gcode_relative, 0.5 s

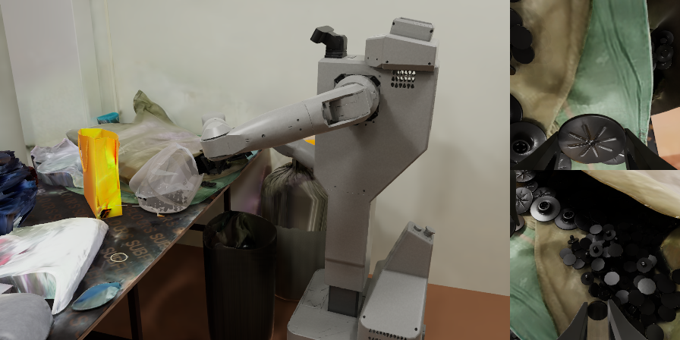R 586 -139 65, 65 52 -56, 61 -79 -3, 16. L 588 16 57, -1 0 -100, -97 23 1, 49. Camera -291 1673 741, 36 -87 -34, -92 -39 0

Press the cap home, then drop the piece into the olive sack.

T1 G91 G1 X-1.6 Y-6.9 Z20.4 A3.4 B-1.9 C7.7 S8.6
T2 G91 G1 X-12.3 Y-20.6 Z10.6 A-11.5 B-1.0 C5.1 S7.2
